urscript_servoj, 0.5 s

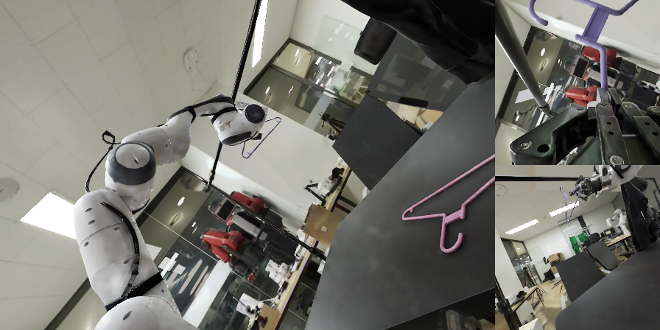R joints -17 27 22 -86 110 122 127, 815 182 622, 57 79 21, 37 -2 -93, 6. Camera -53 -562 327, 68 71 19, 48 -23 -85
servoj([-0.2955, 0.4625, 0.3876, -1.4996, 1.9150, 2.1376, 2.2096])
rq_move(237)

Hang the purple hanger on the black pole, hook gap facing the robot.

servoj([-0.2844, 0.4324, 0.3811, -1.4356, 1.8744, 2.1725, 2.3209])
rq_move(255)
